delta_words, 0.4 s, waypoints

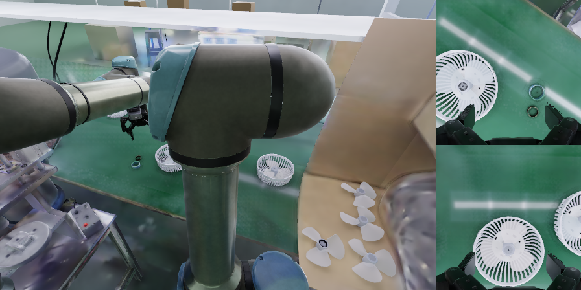R -17 521 718, 0 100 0, -95 0 33, 88. L -311 532 730, 1 100 0, -96 1 -26, 87. Camera 700, 0 62 78, 100 0 0

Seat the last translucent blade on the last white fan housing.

done
